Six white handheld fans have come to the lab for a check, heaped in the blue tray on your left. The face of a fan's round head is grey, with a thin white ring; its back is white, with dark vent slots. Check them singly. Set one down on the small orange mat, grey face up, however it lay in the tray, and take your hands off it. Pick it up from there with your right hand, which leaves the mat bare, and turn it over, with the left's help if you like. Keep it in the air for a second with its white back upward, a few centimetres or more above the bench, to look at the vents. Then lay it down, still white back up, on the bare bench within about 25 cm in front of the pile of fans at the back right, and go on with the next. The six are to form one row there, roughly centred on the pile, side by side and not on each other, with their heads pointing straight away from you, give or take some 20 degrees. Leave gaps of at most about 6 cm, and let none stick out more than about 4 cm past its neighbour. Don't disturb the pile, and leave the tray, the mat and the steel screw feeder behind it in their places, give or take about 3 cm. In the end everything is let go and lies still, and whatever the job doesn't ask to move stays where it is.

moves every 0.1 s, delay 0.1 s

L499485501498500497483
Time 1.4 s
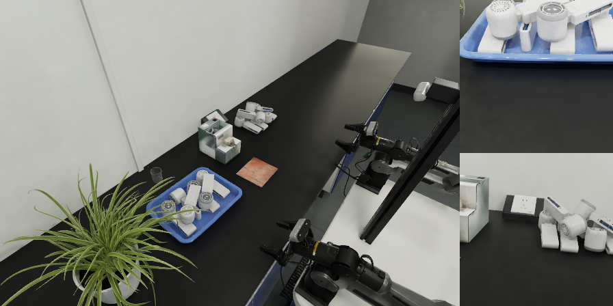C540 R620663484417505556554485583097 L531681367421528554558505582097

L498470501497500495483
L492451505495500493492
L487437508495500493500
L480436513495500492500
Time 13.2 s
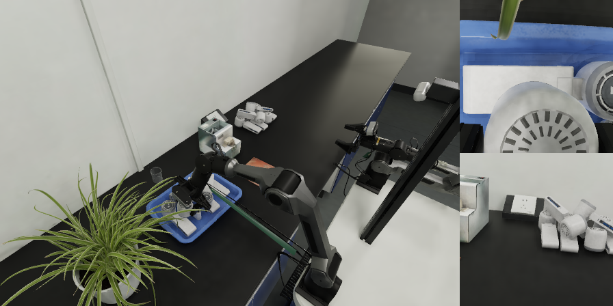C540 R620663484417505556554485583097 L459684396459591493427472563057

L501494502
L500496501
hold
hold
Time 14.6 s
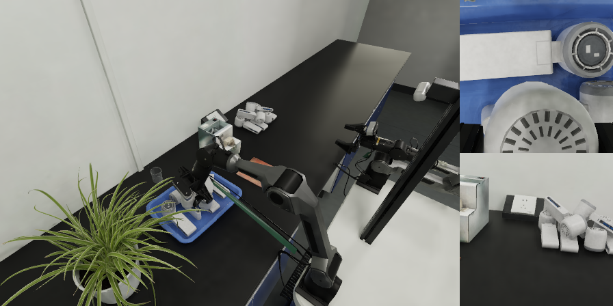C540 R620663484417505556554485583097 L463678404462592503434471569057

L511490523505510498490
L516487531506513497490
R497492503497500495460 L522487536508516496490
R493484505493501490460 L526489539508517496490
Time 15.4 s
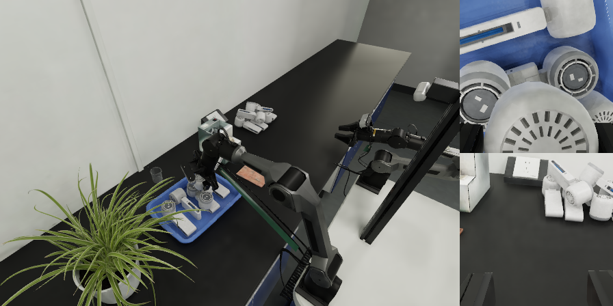C540 R615661486420531552551490585039 L475673421474594524456466583057

R465467496479498503500 L535496535510518494490
R464469493478499505500 L536497535510518493490
R463470490478500506500 L538498533510517493490
R462470488479500506500 L540500532509517492490
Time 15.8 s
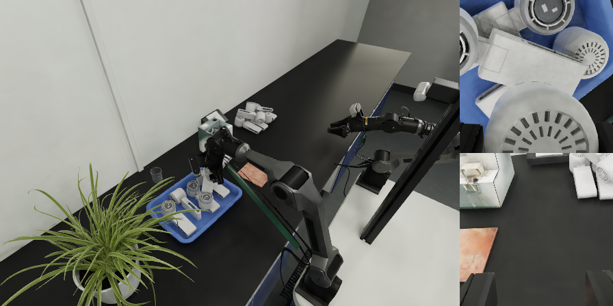C540 R603657483419544540550514586039 L485672431484592535471462588057

R463471487480501506500 L542501531510516491490
R463473486481501505500 L542501530510516491490
R464475484481501505500 L543501530511516491490
R464477483481501505500 L544501530511517491490
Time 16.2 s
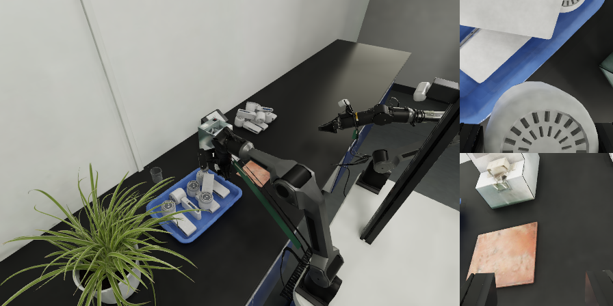C540 R592654477419552529551536578039 L497672438498590543485457589057

R464478481481502504500 L544501529512517491490
R465479479481502504500 L544500529513516491490
R466481477482503503500 L544501529514515490490
R467481477483503503500 L544502529514515490490
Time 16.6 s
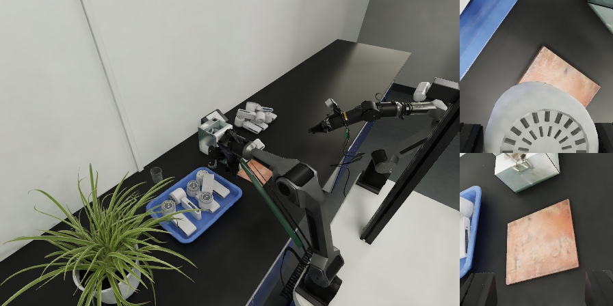C540 R580655469421559518554552566039 L509673444513586550500450586057

R468482476484503502500 L544504528515514490490
R471481477486503502500 L542506526515513491490
R479480484490502503500 L532505521512508492490
R483479486492502504500 L527504519511506492490
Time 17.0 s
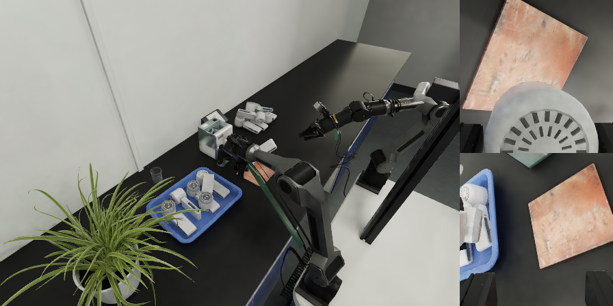C540 R571657461424564510559561553039 L521676450525579556512440579057

R485479487494502504500 L525504517510505491490
R486479487494502504500 L524504516509504491490
R488478489495501504500 L523504515508504491490
R491476493498500504500 L519504513507502491490
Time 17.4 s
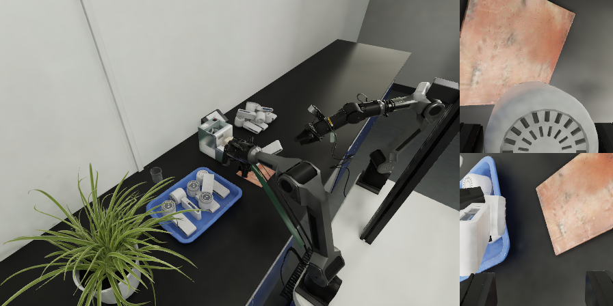C540 R567659456426567506561564546039 L526677453530575559517435574057

R493475495498500505500 L517504511506501491490
R493475494498500505500 L516504511506500491490
R493476494498501505500 L517504511505500490490
R493476493498501505500 L517504511505500490490
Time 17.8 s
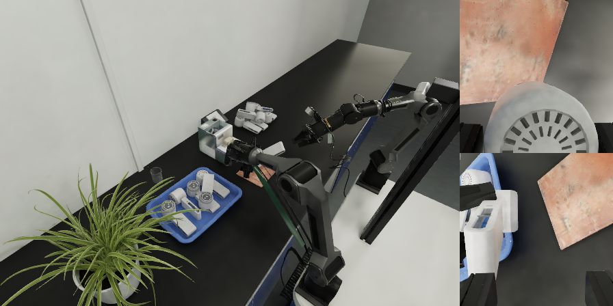C540 R565660454427568504563565542039 L529679454533573560519432571057

R493475494498501505500 L517504510505501490490
R495474496500500505500 L515503509505500491490
R497473499501499505500 L513501509504499491490
R498473500502499506500 L511500508503498491490
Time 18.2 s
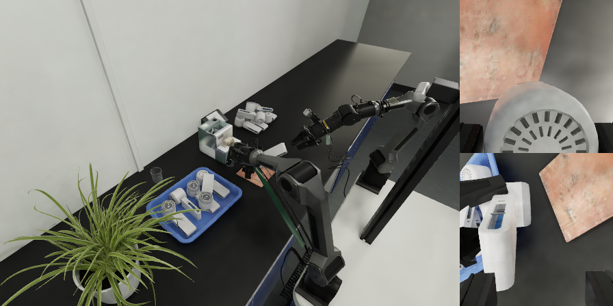C540 R564661452427569503564566539039 L531680454535571561521430569057

R498473501502499506500 L510499508503498491490
R498473501502499506500 L510499507502498491490
R498473501502499506500 L510499507502498491490
R500477501502499505500 L509499506502498492490
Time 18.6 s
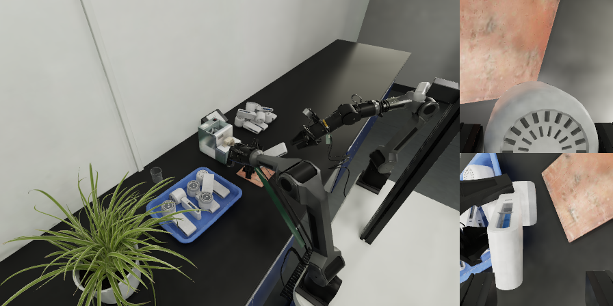C540 R563658452426568503563567540039 L531680455536570562519429568057

R501483501502500504500 L506498505502498494490
R501489501 L503497503502499496490
R501495501 L501497502
L501498501
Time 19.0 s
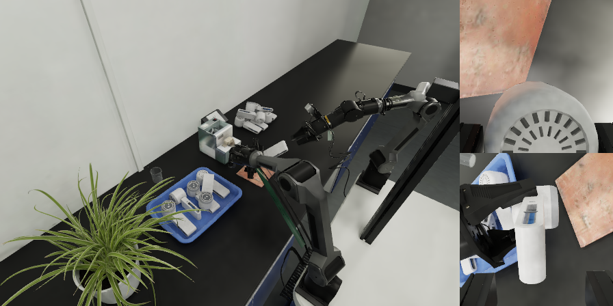C540 R563654453424565504561568541039 L533680457538567564514427567057

hold
hold
hold
R491505499499499499500
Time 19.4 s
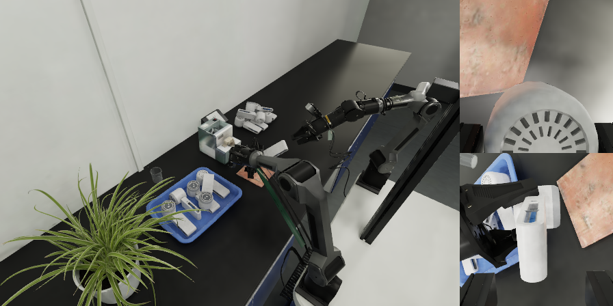C540 R563654452424565504560568541039 L533680457538566564514427567057

R483510499
R473516500
R468520502498499499500
R475514502
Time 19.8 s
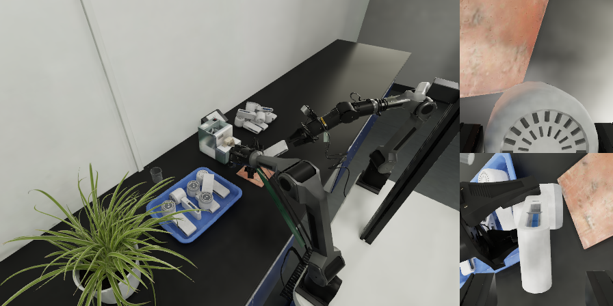C540 R557658452425567503561567542039 L533680457538566564514427567057

R478512502
R479510502
R481509503
R483508503
